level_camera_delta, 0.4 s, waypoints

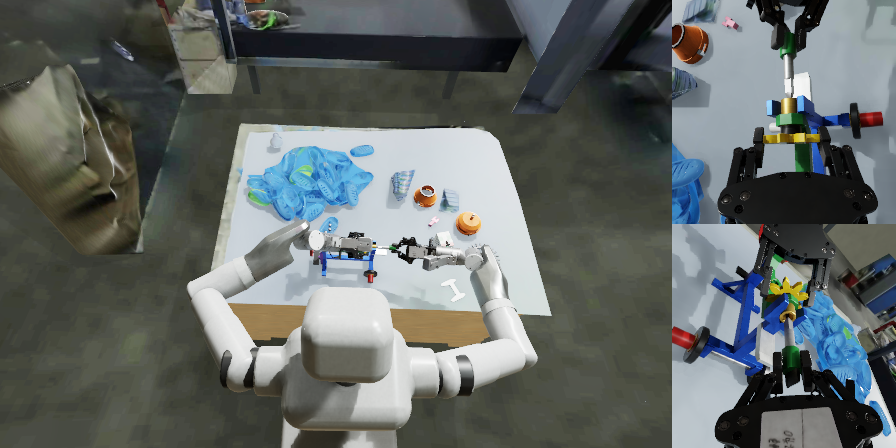R 214 1095 559, -95 18 24, 4 -71 70, 16. L 103 1089 564, 72 64 26, -6 43 -90, 49. Camera 1243, 1 86 51, 100 -1 0

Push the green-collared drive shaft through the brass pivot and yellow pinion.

R483500500500500500484 L500500500500500500497
